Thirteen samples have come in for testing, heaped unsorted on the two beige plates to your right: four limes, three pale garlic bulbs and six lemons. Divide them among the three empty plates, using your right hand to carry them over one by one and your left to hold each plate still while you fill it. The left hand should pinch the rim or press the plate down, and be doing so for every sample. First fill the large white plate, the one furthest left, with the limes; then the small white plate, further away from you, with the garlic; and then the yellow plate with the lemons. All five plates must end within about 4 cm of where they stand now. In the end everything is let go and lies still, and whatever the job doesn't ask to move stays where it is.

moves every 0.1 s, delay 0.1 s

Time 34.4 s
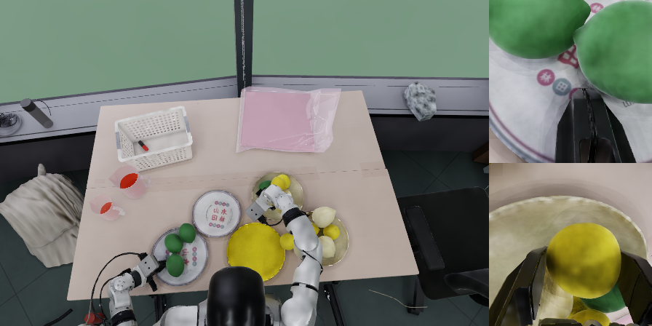C564 R522763342490597522431477569054e547709291 L436772289563560550560503420000e428730228

R519452501508519520490 L499509493495499500500
R525455502510523524490 L500509493495498500500
R535470507511526525490 L500509493495498500500
R540482511511528525490 L499510493495498500500
R541503514510530523490 L498510493494498500500
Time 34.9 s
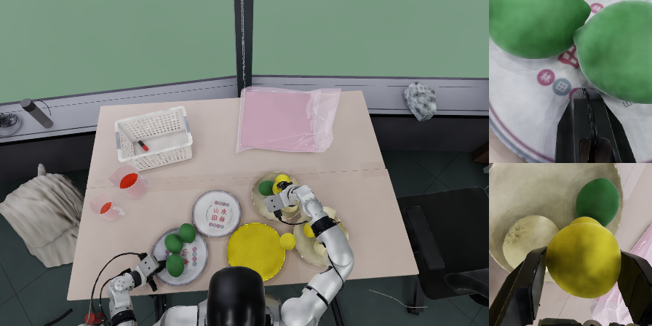C564 R537747344475588541466453581054e565704282 L436772289563560550560503420000e428730228

R542516514508532521490 L499510493494498500500
R532526514505530517490 L500509493495499500500
R526528516502528513490e496525499 L499510493495498500500
R515528512499519507490e490522505 L499510493495498500500
R508523511499510504490 L499510493495498500500
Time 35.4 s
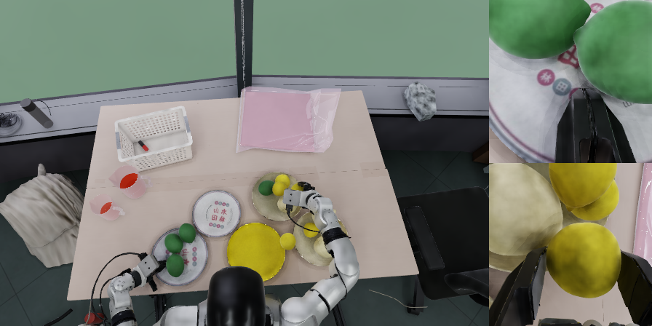C564 R551755349474577558512443581054e569711277 L436772289563560550560503420000e428730228

R508510512502505500490 L499510493495498500500
R506509509 L499510493495498500500
R503503506501501499519 L499510493495499500500
R503501503501501499519 L499510493495499500500
R503500501500501500515 L500509493495499500500
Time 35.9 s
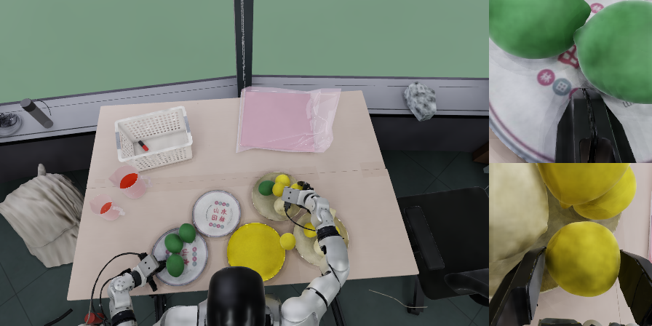C564 R551763352476577559521445581057e565716280 L436772289563560550560503420000e428730228

L500509493495498500500
L500509493495498500500
L499510493494498500500
L498510493494498500500
L498510492494498500500
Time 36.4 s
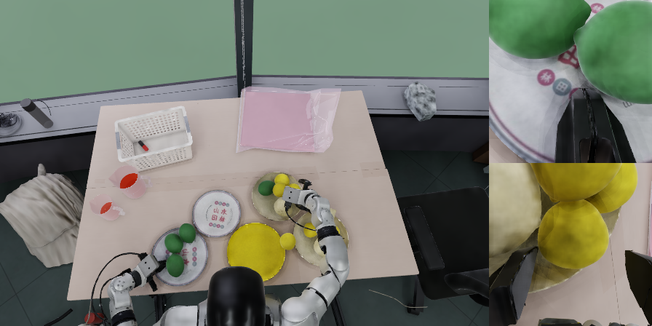C564 R552763352477577560521444580072e564716280 L436772289563560550561503420000e428730228

L499510493495498500500
L499510493495499500500
L499510493495499500500
L499510493495499500500
L499509493495498500500
L499509493495498500500
L500509493495498500500
L499510493494498500500
R501491494 L499510493494498500500
R501483488 L498510492494498500500
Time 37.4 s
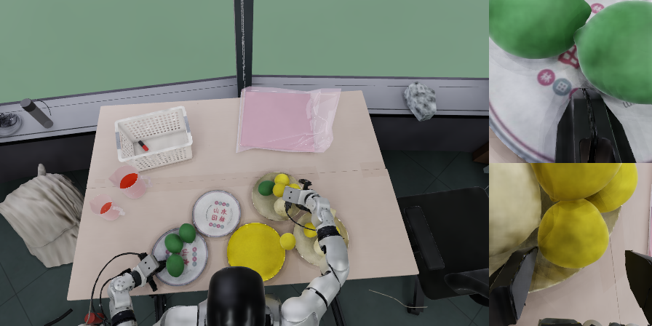C564 R552763352477577559521444580072e564716280 L436772289563560550561503420000e428730228

R494469483500499499500 L499510492495498500500
R488461481499500498500 L499510493495498500500
R470461491499501492500 L499510493495498500500
R454464503500502488500 L498510492494498500500
R445487506500505483500 L499510492494498500500
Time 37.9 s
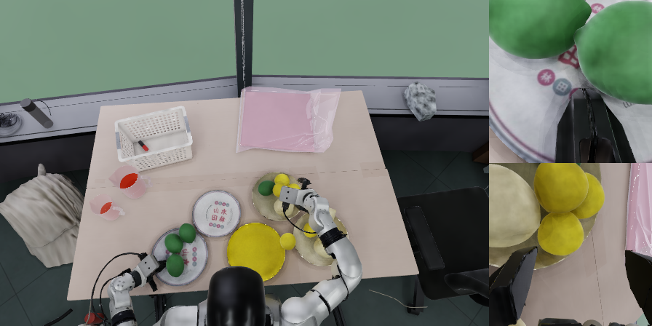C564 R546747348481578560517442580072e568709277 L436772289563560550561503421000e428730228

R450508504499508479500 L499510493495499500500
R464524499500508481500 L499510493495498500500
R481527499502508484500 L499510493495499500500
R497524502503507490500 L499509493495499500500
R499518505503504494500 L499510493495499500500
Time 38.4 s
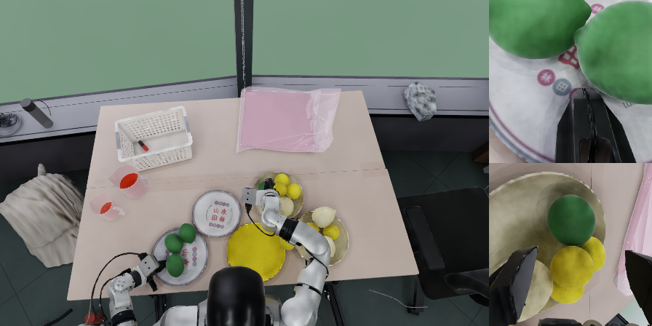C564 R523752348502581559507441580072e550710290 L436772289563560550561503420000e428730228

R503509505503503497500 L499509493495499500500
R504503504502502498500 L499509493495499500500
R502500502 L500509493495498500500
R501500502 L500510493495499500500
L499510493495498500500
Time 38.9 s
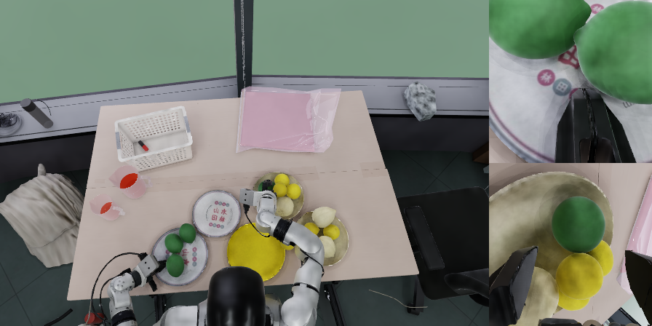C564 R524756349507580560508440579072e547713290 L436772289563560550560503420000e428730228

L499510492494498500500
L500509493495499500500
L499510493494498500500
L498510492494498500500
L499510493494498500500
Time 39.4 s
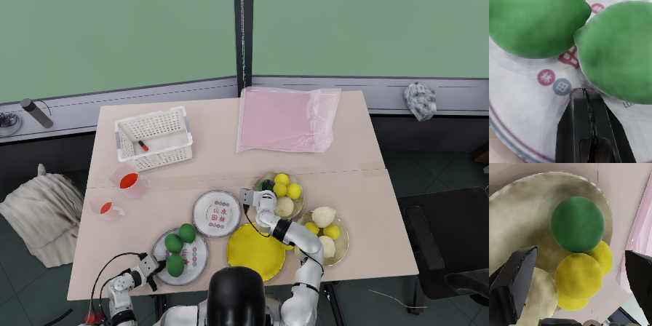C564 R524756349507580560508439579072e547713291 L436772289563560550560503420000e428730228

L499510493495498500500
L499510493495498500500
L499510492495498500500
R501507507498495500500 L499510493495498500500
R502513514495491500500 L499510493495499500500
R502521518494490500500 L499510492494498500500
R502525518494491500500 L499510493495499500500
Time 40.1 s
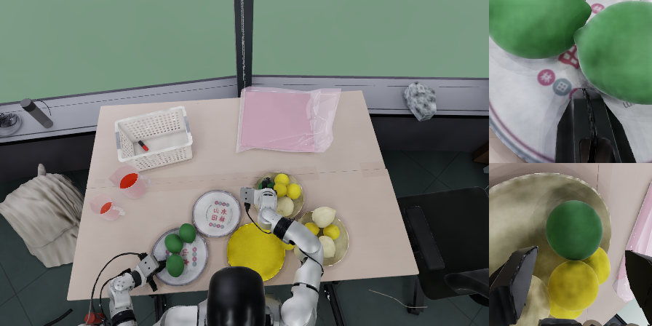C564 R524757351504580560504440580072e546713291 L436772289563560550561503420000e428730228

R501521515497494501500 L499509493495499500500
R503517511498497500500 L499510493494498500500
R504511508 L500509493495499500500
R503508506 L499510493495499500500
R503504504500500499464 L499510492494498500500
